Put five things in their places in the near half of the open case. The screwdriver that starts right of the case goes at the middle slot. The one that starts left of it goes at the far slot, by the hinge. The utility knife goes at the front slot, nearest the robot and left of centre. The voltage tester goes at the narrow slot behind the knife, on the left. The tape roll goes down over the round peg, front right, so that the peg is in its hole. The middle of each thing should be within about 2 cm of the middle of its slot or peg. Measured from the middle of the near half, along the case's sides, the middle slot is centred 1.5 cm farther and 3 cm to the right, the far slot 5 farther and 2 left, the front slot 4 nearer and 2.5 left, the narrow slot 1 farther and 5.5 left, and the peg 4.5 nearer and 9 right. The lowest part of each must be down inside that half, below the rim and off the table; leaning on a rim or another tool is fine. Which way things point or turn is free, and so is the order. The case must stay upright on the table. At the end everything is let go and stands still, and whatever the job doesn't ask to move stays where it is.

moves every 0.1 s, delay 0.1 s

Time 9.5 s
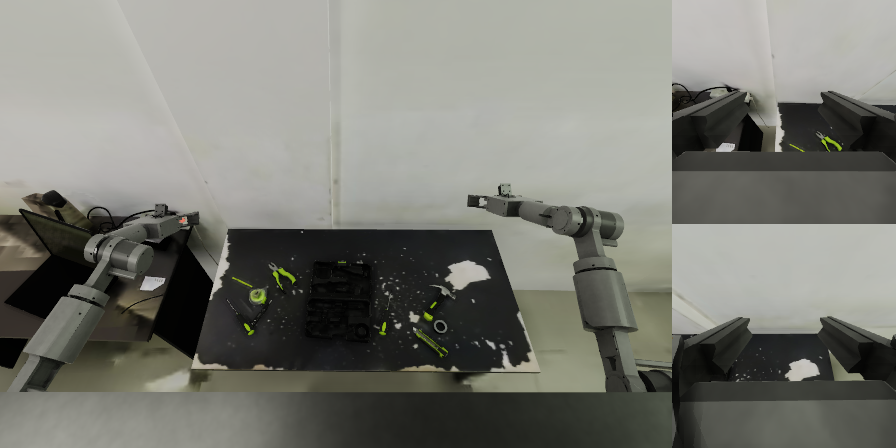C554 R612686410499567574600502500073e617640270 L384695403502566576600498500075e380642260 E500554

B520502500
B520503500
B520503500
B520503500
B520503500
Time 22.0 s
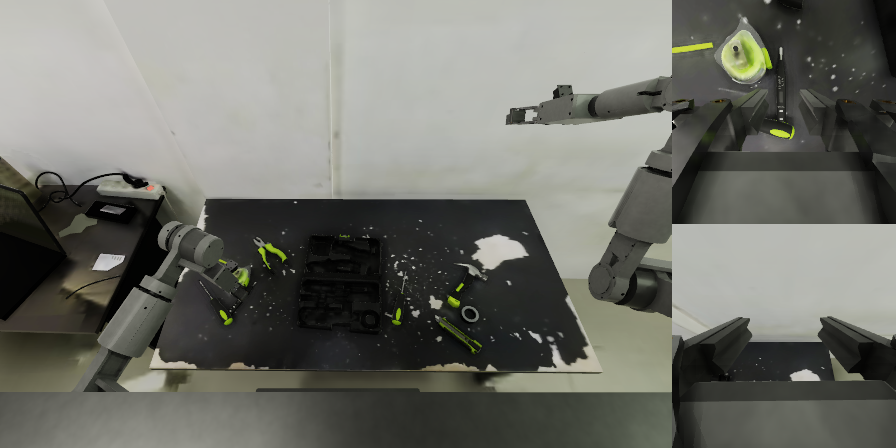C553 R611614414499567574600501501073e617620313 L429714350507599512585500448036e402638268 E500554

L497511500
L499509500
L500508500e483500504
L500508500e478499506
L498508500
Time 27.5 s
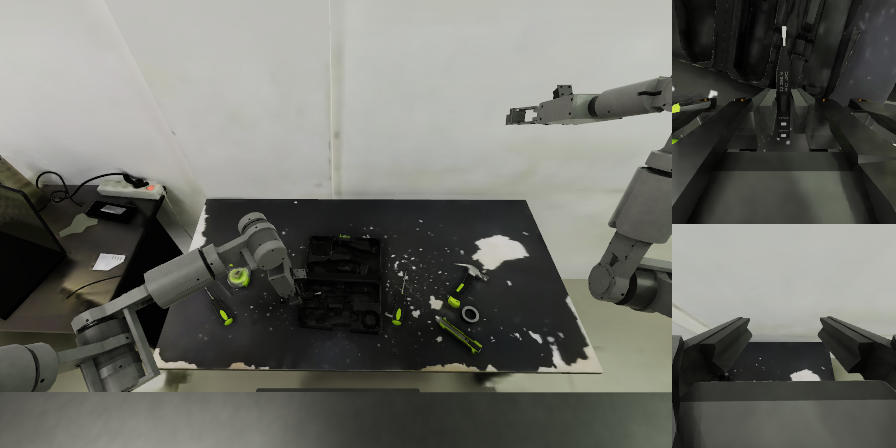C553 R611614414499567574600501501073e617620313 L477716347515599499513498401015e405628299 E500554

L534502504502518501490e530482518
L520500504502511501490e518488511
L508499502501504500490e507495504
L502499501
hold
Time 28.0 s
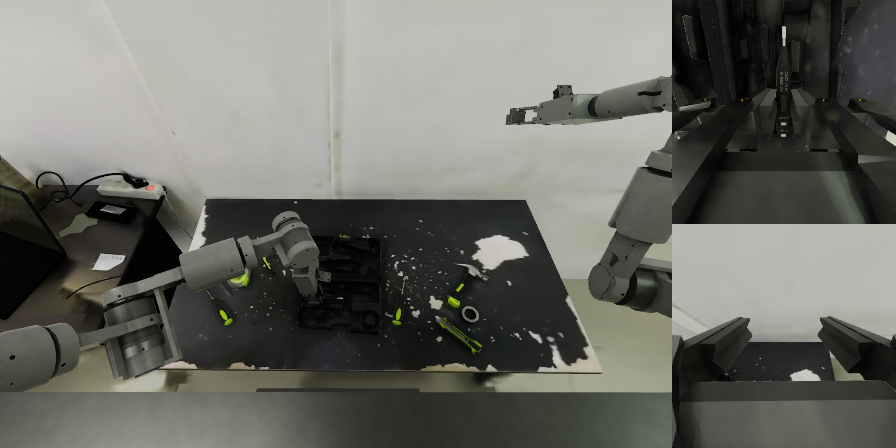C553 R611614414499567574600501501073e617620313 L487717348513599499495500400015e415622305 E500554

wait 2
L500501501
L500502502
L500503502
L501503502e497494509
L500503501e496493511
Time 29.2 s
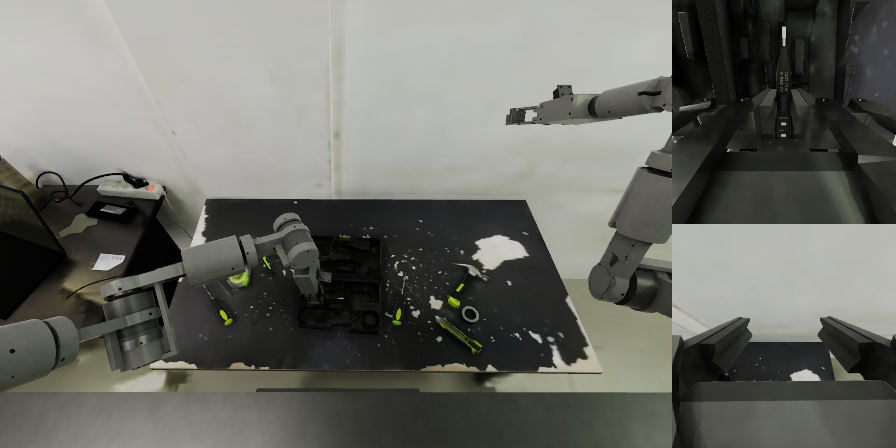C553 R610614414499567574600501501073e617620313 L488720349514599499494499400015e414620308 E500554

L500503501
L500503502
L500503500
L500504500
L500500500
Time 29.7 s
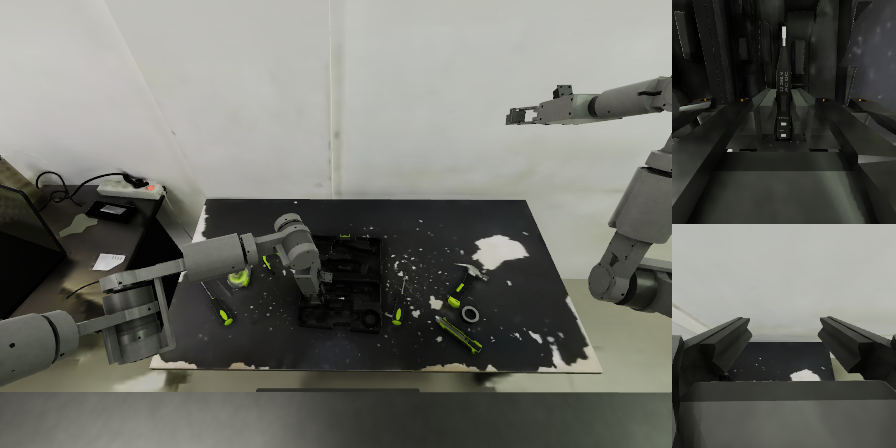C553 R610614414499567574600501501073e617620313 L488720350514599499495500400015e414619310 E500554

L500500500
hold
L500500500
L499499500
L499498500
hold
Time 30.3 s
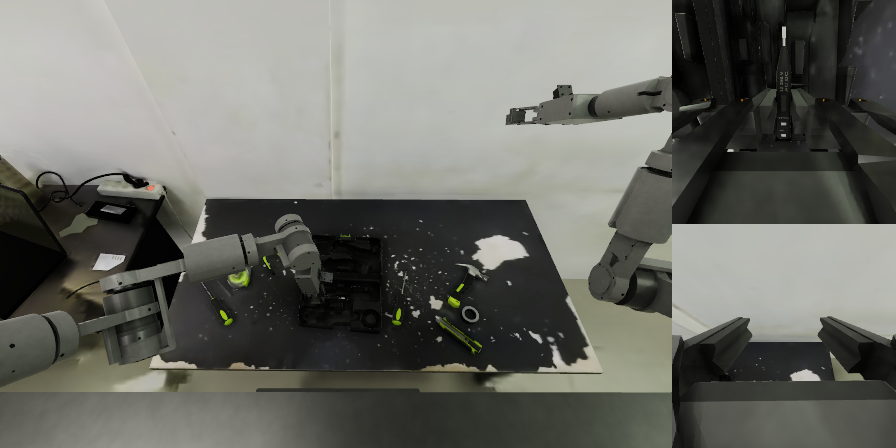C553 R611614414499567574600501501073e617620313 L488720350514599500494500400015e414619310 E500554

hold
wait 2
L500500500500500500514
L500500500500500500510
L500500500500500500509
hold
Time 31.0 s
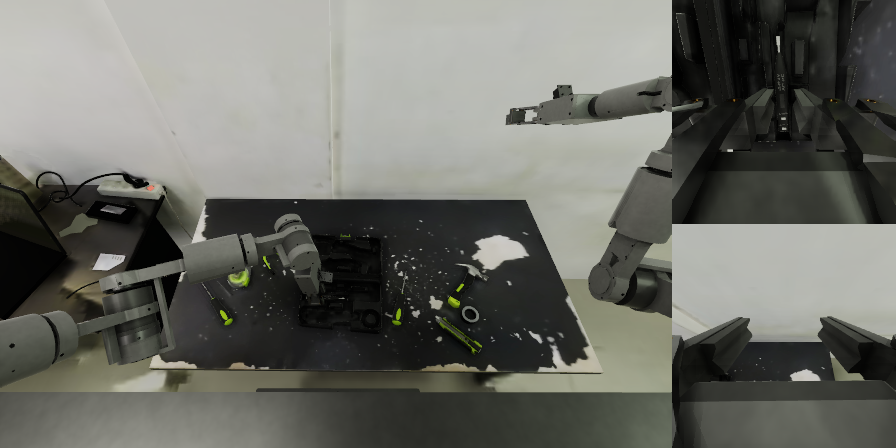C553 R611614414499567574600501501073e617620313 L488720350514599500494500400024e414619310 E500554

hold
hold
hold
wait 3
L500478500500500500514
L500457500500500500514
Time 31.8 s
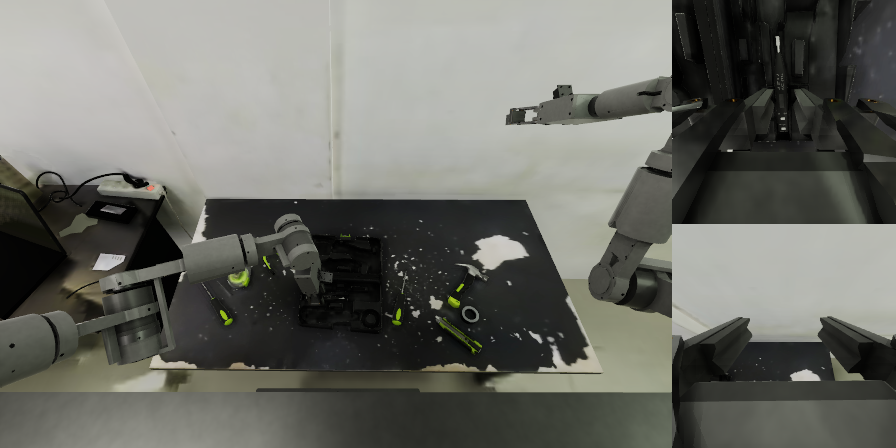C553 R611614414499567574600501501073e617620313 L488717348514599499494499400027e411619310 E500554

L483457500500492500510
L467464499500484500500
L476482498500490500500e474504501
L492497499e490498504
hold
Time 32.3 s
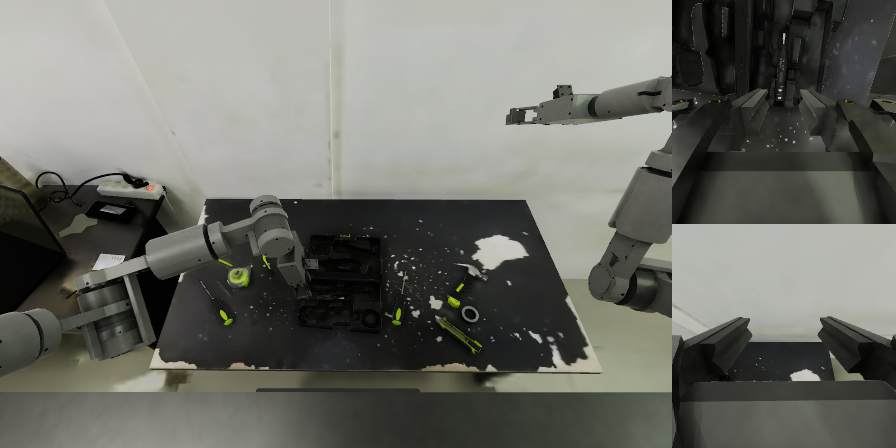C553 R610614414499567574600501501073e617620313 L479703348514599501509499400036e402621311 E500554

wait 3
L499500501e500500500
L497501500500497500500e499501499
L495502500499493500500e497502498
L492503500499490501500e496503497
L489504500499488501500e494504495
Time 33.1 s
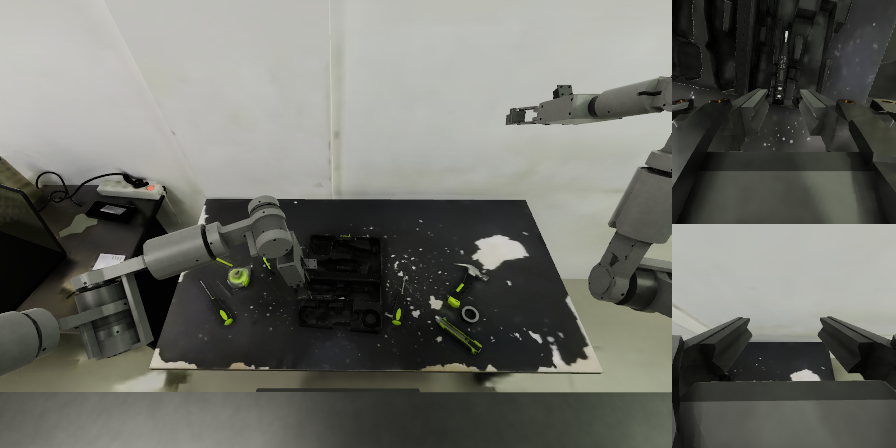C553 R611614414499567574600501501073e617620313 L478703349514599502518499402036e400621311 E500554

L486506499498486501500e492505493
L483507499498482501500e491506492
L481507499498480501500e489507491
L479508499498479501500e488507490
L477508499499477501500e487507489
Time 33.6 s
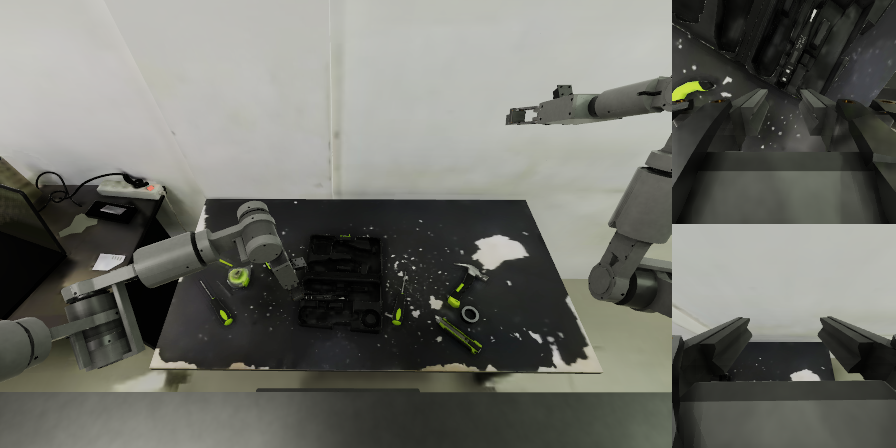C553 R611614414499567574600501501073e617620313 L468707349511599503555496417036e395625306 E500554

L475508498499475502500e486507488
L473509498498474502500e487507487
L473509498498474501500e486507486
L471508498499473501500e485507486
L469508497500472502500e484507485
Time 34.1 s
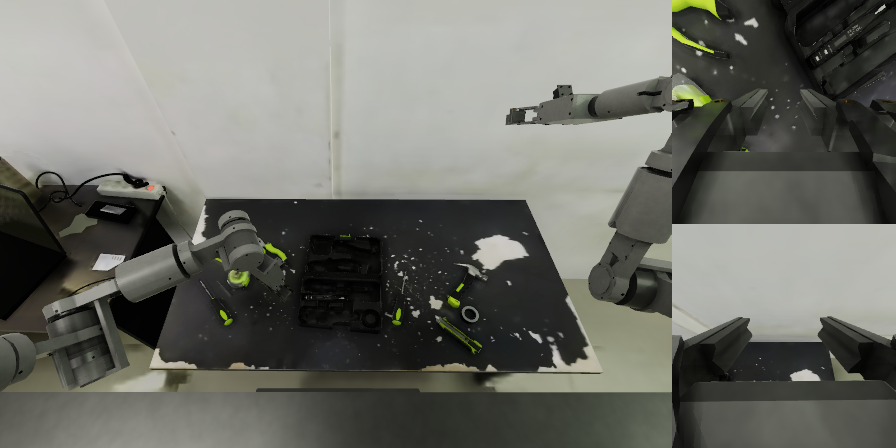C553 R611614414499567574600501501073e617620313 L456710348508600505586496450036e388628300 E500554

L469508497500472502500e485506485
L469507497500472502500e486505485
L468506496500472502500e485505485
L468506496500473501500e485504485
L468505496501473501500e485504485
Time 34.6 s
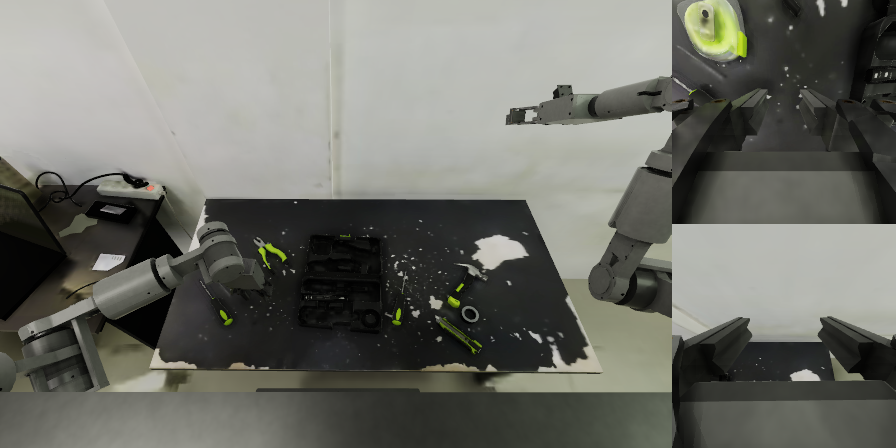C553 R611614414499567574600501501073e617620313 L439714347501600507600498502036e381631293 E500554

L469505496501474502500e486503486
L470504496501476502500e488503487
L472503496502478502500e488502487
L475503496502480501500e489502488
L477502496501482501500e490501489
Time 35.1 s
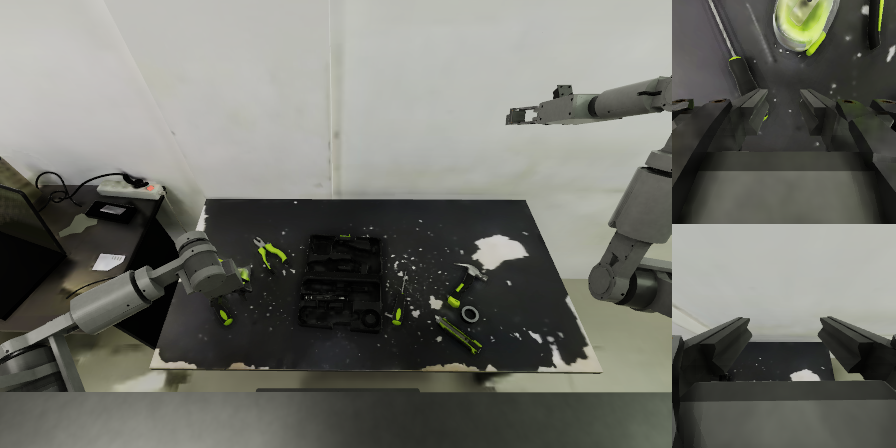C553 R611614414499567574600501501073e617620313 L425716345495599510589500546036e374632286 E500554

L478501496501484501500e492501490
L482501497502487501500e493501492
L486501497501489501500e494500493
L490500498501492501500e496500496
L494500499501496500500e497500497
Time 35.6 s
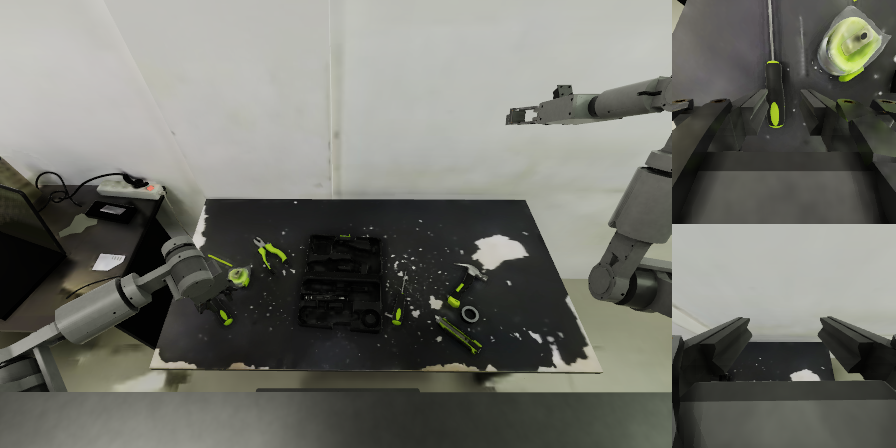C553 R611614414499567574600501501073e617620313 L416716344491599510575500566036e371633282 E500554

L497500500e499500498
hold
hold
hold
hold
L497503499500500500512
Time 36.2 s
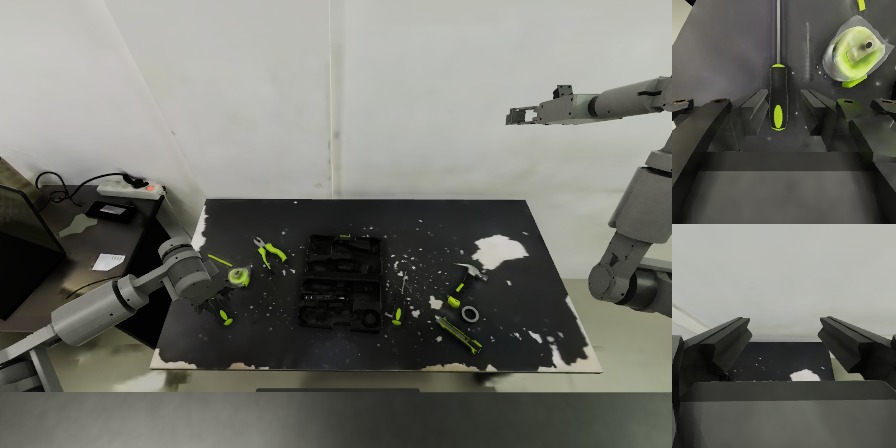C553 R611614414499567574600501501073e617620313 L415716343491599510574500567036e370633281 E500554

L495506499500501501512
L495506499500501501508
L497504500
L498504499
L498505499
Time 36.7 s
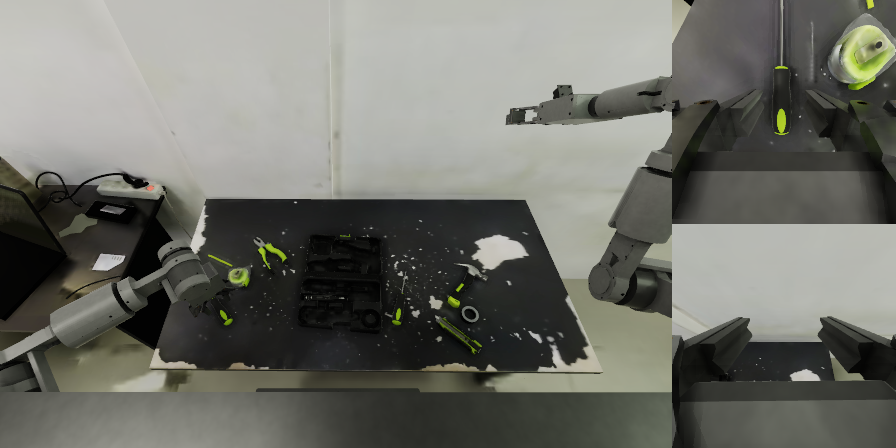C553 R611614414499567574600501501073e617620313 L414718343491599511575500566047e369633280 E500554

L498505500
L498505500499501500500
L499504500
L500504500
L500504500
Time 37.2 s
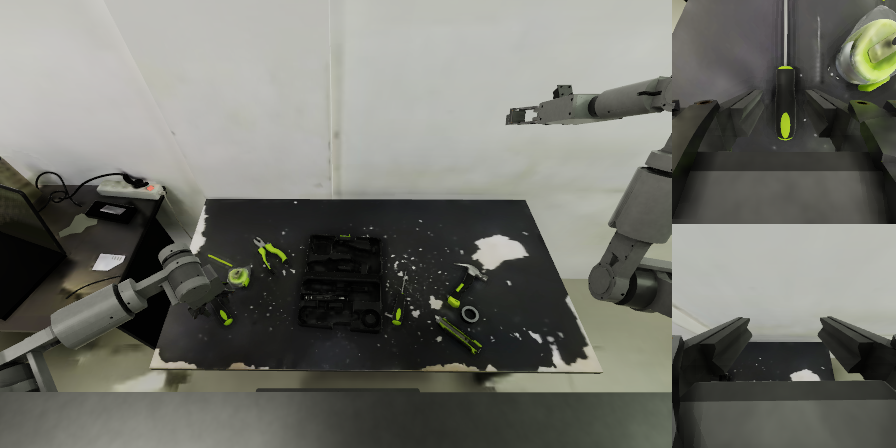C553 R611614414499567574600501501073e617620313 L412721343490599510575501566047e369633280 E500554

L500503500
L500503500
L500503500
L500503500
L500503500
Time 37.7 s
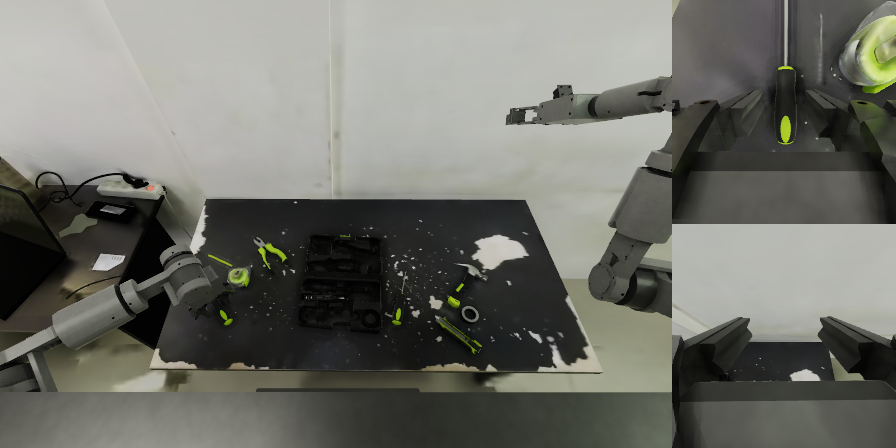C553 R611614414499567574600501501073e617620313 L412723343490599510575501566047e369633280 E500554

L500503500
L500503500
L500503500
L500503500
L500502500
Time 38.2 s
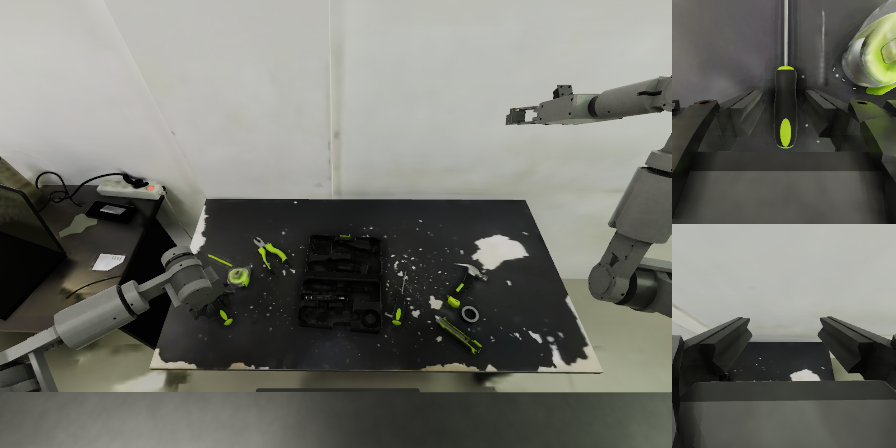C553 R611614414499567574600501501073e617620313 L412725343490599510575501566047e369633280 E500554

hold
hold
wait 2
L500500500500500500460
L500500500500500500460
L500500500500500500465
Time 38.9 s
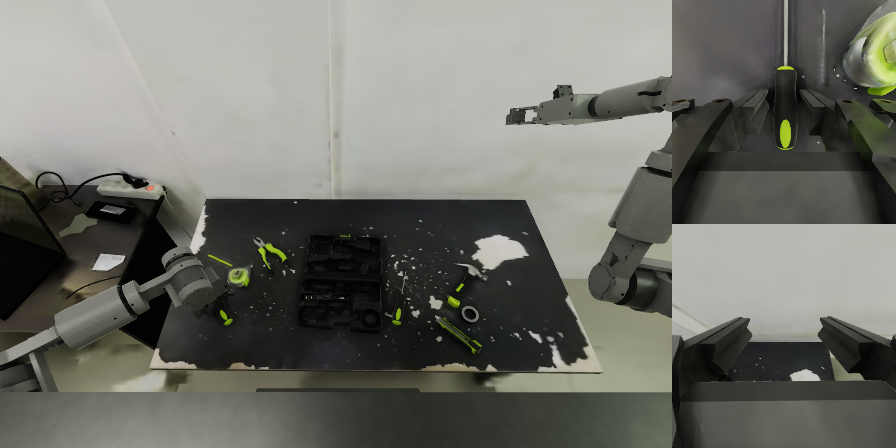C553 R611614414499567574600501501073e617620313 L412725343490599510575501566028e369633280 E500554

L500500500500500500472
L500500500500500500473
L500500500500500500472
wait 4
L500477500
L500453500
L516457503500508500490
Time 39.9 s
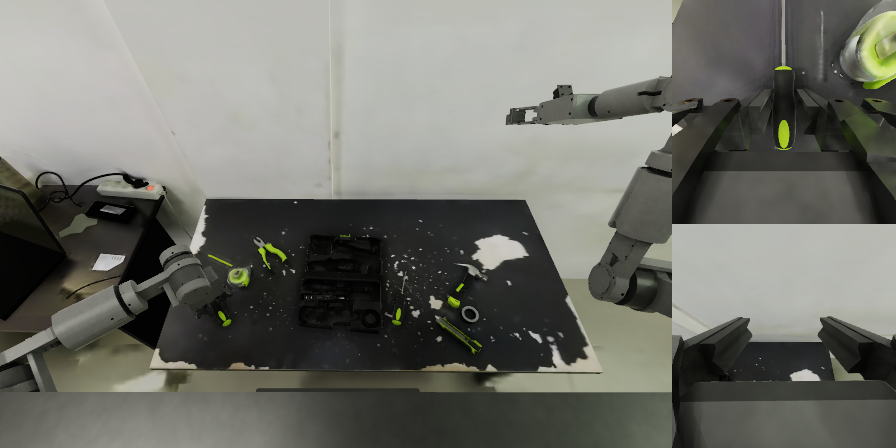C553 R611614414499567574600501501073e617620313 L413716342490599509576501565028e370632282 E500554

L531467508501516500490
L537470509501519500490
L538470509500519500490
L523482506500510499490
L506495502
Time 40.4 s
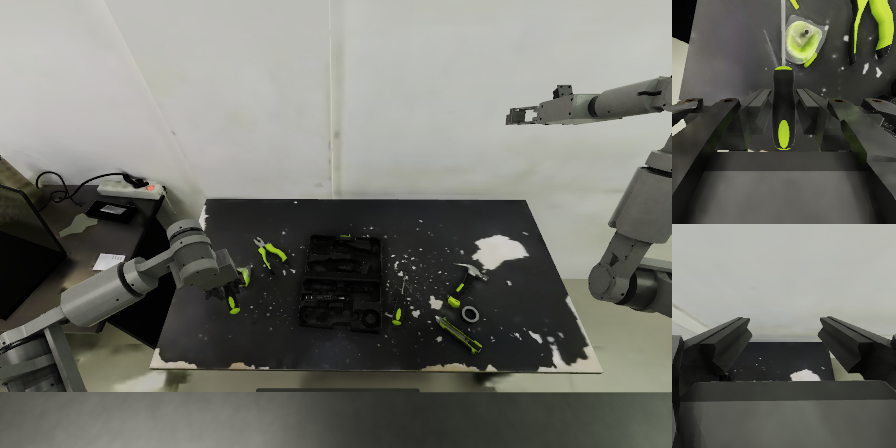C553 R611614414499567574600501501073e617620313 L430701347495599513591500541028e375630291 E500554

hold
hold
L501500501e502500501
L503501501499503501490e503499502
L507502501499506500490e505499503
L510504503499508500490e506499503
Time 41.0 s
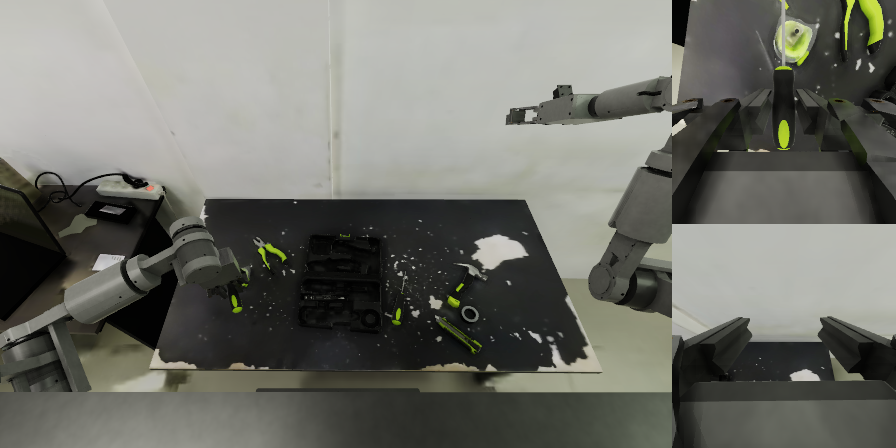C553 R610614414499567574600501501073e617620313 L429702346494599512593502538028e376630292 E500554

L513505503499510500490e508499505
L516505503498512500490e510499506
L518507504498514500490e512499507
L522507505498516499490e514498507
L523507505498518499490e515498508
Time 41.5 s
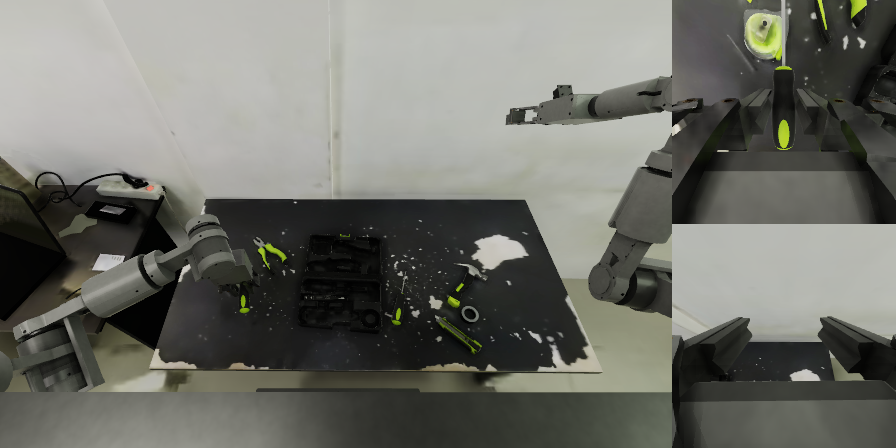C553 R610614414499567574600501501073e617620313 L438706348496600509599502513028e382630295 E500554

L525507505498519499490e517497509
L527507505498521499490e518496510
L528507505498522499490e519496511
L528507505498522499490e520495510
L530506505498523498490e521494510
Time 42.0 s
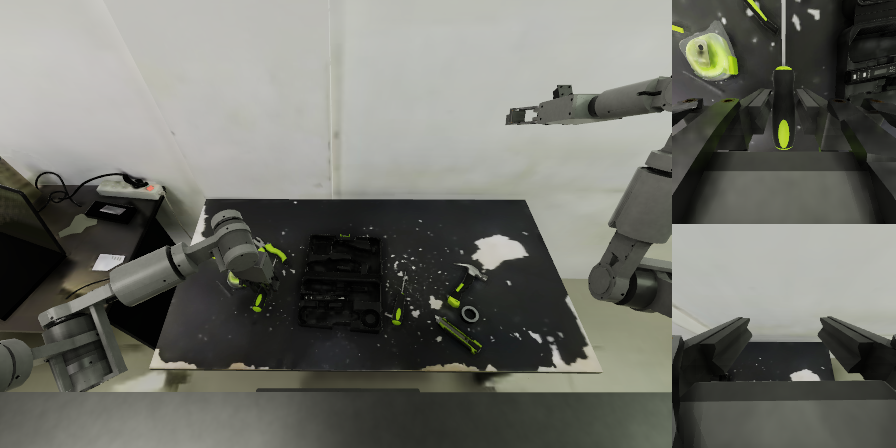C553 R610614414499567574600501501073e617620313 L451710350501600505596501472028e391628300 E500554

L530506505499523498490e521494510
L530505506499523498490e521493510
L529504505499524498490e521492510
L530504505500524498490e521492510
L529504505501523498490e521492509
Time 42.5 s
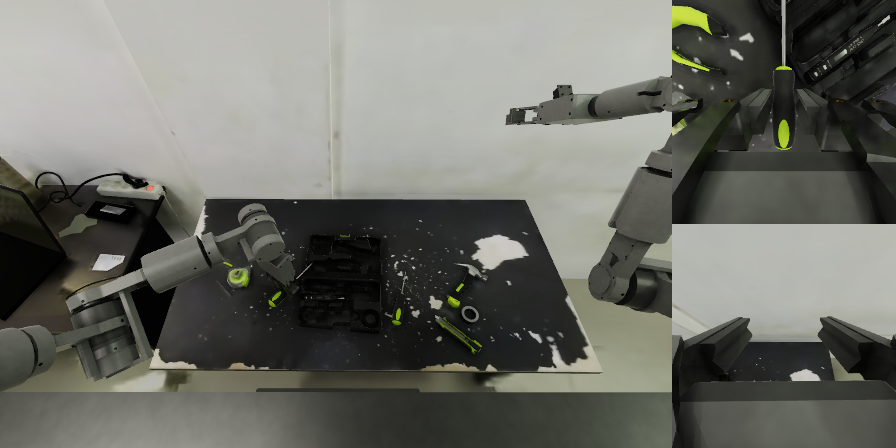C553 R610614414499567574600501501073e617620313 L466713353506600502574497432028e402624305 E500554

L528503505501523498490e521491508
L526502505501523498490e521491508
L525501505501522498490e520490507
L523501504501520498490e519490507
L522500504501519498490e518490506
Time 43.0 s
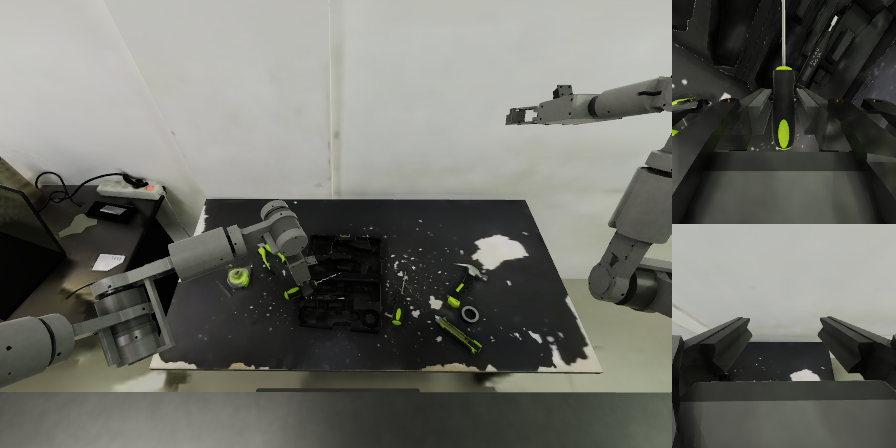C553 R610614414499567574600501501073e617620313 L479715355510600500538496408028e412620309 E500554

L520500504501518498490e517491505
L519499504502517498490e515491505
L516499504502515499490e513492504
L514499503502514499490e513492503
L513499503502512499490e511494502
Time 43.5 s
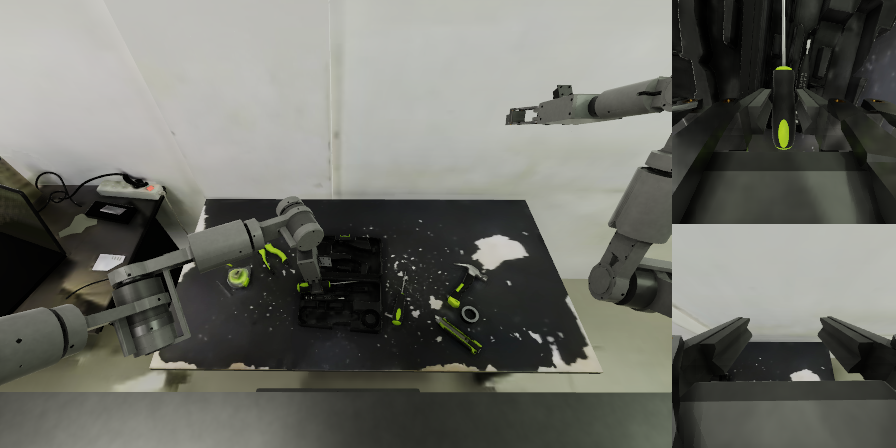C553 R610614414499567574600501501073e617620313 L488715357512599499507498400028e419616312 E500554

L511500503501510499490e510494502
L508499502501507499490e507495502
L506498502501505499490e504497501
L503500501500504500490e503498501
Le503498501
